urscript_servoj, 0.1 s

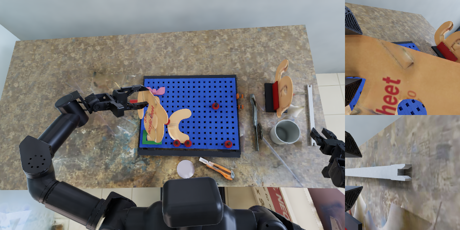R joints 75 -67 -59 -99 103 -23 -6, 366 -640 57, 71 -7 -70, 10 100 0, 43. L joints 54 118 32 -87 36 -39 -27, 515 200 212, 32 -77 -55, -74 16 -65, 65. Camera 145 -14 1127, 28 9 -95, 1 -100 -9
servoj([1.3118, -1.1628, -1.0244, -1.7268, 1.7956, -0.4072, -0.1054]) # right
rq_move(149) # right
servoj([0.9444, 2.0623, 0.5599, -1.5235, 0.6343, -0.6807, -0.4697]) # left
rq_move(94) # left

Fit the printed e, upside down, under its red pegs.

rq_move(152) # right
servoj([0.9480, 2.0194, 0.5485, -1.7135, 0.7882, -0.5182, -0.3506]) # left
rq_move(132) # left
